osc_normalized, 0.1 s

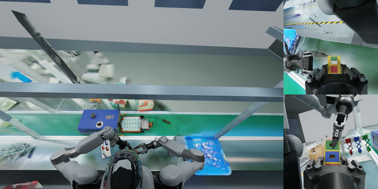R 267 -18 157, -29 95 -5, 94 28 -22, 46. L 265 21 178, -25 -63 -74, -36 77 -53, 34. Camera -62 -48 1348, 66 -2 -75, 0 -100 3

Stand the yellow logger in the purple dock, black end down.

[0.000, 0.000, 0.000, 0.000, 0.000, 0.000, 0.86, 0.000, 0.000, 0.000, 0.000, 0.000, 0.000, 1.00]
